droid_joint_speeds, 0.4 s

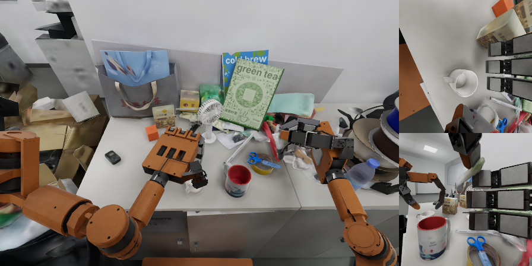R joints 80 -104 -74 -115 34 19 34, 489 -248 234, 5 100 -3, -59 5 81, 11, tips -134 -61 123, -116 -78 115, -87 -99 113, -67 -125 102. L joints -145 -87 9 111 36 -91 92, 429 11 102, -15 -13 -98, 88 44 -19, 61, tips -133 56 132, -154 126 129, -129 152 128, -104 177 116. Torso joints 607. Base. Head 0 46. Camera 85 1 656, 69 0 -72, 1 -100 1

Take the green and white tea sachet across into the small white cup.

[0.00, 0.00, 0.00, 0.00, 0.00, 0.00, 0.00, 0.91, 0.000, 0.000, 0.000, 0.000, 0.000, 0.000, 0.000, 0.000, 0.000, 0.000, 0.000, 0.000, -0.04, 0.00, -0.04, 0.05, -0.06, -0.03, 0.05, 0.71, -0.001, 0.014, -0.012, 0.057, -0.053, -0.008, 0.056, -0.057, -0.008, 0.052, -0.056, -0.007, 0.000, 0.000, 0.000, 0.000, 0.00, 0.00]
